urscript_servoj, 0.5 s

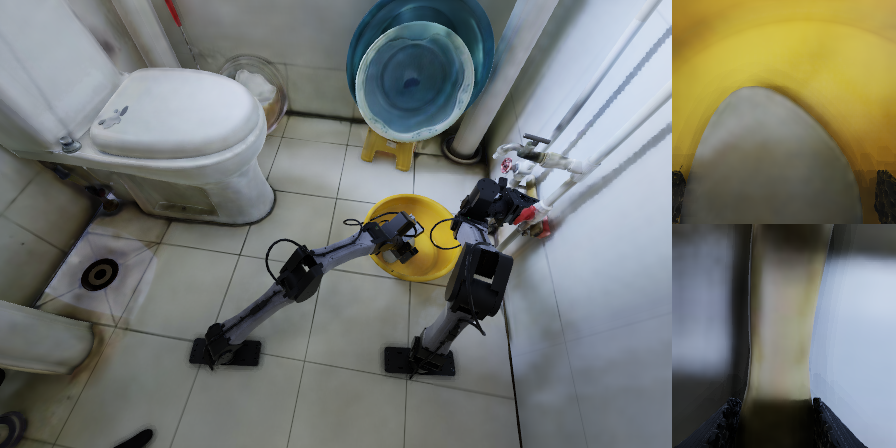R joints -19 105 66 39 66 -97, 384 -578 268, 9 -100 0, 13 1 99, 36. L joints -55 159 143 -37 0 0, 382 -264 19, 35 -50 -79, -82 -57 0, 93. Camera -123 -41 972, 52 2 -86, 4 -100 1
servoj([-0.3257, 1.8375, 1.1561, 0.6722, 1.1456, -1.6885]) # right
rq_move(157) # right
servoj([-0.9666, 2.7681, 2.4982, -0.6398, 0.0043, -0.0004]) # left
rq_move(3) # left

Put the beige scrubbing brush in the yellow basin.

servoj([-0.3262, 1.8113, 1.1218, 0.6692, 1.1467, -1.6898]) # right
rq_move(179) # right
servoj([-0.9709, 2.5868, 2.3535, -0.6958, -0.0014, -0.0023]) # left
rq_move(0) # left
